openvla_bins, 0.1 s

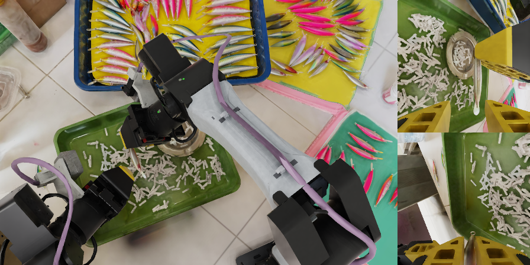R -125 18 651, -66 45 60, 65 -6 76, 9. L -140 81 622, 40 -52 76, 59 -49 -64, 30. Camera 768, 0 -23 -97

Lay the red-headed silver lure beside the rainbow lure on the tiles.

128 128 128 128 128 128 0 128 128 128 129 127 128 79
